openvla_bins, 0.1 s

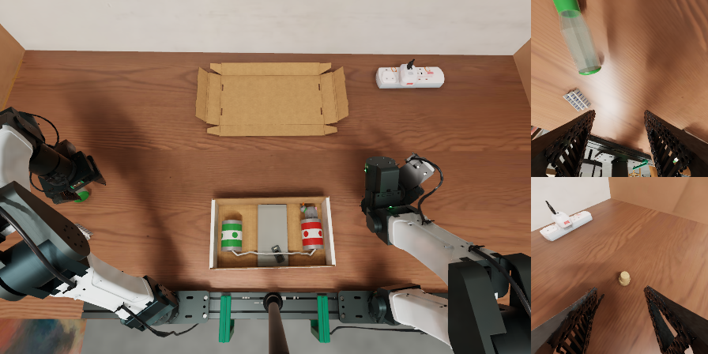R 356 -3 749, 65 -36 67, 66 70 -27, 62. L -428 27 714, 5 38 92, 81 -55 18, 68. Camera 790, 1 -32 -95

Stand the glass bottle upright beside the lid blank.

136 124 131 132 134 134 166 116 124 129 126 126 124 182
